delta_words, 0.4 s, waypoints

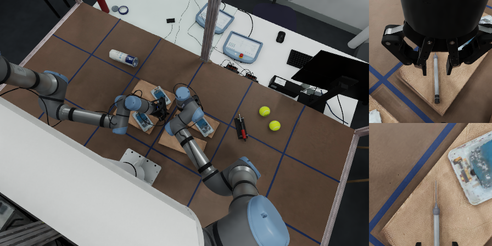R -9 1192 425, 0 100 0, 19 0 -98, 40. L -112 1158 404, 52 85 9, 18 0 -98, 0. Camera 1247, 0 96 28, 100 0 0

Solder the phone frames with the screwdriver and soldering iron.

R right 3 up 31 away 1 tipaway 0 open 1 L right 0 tipaway 0 open 1
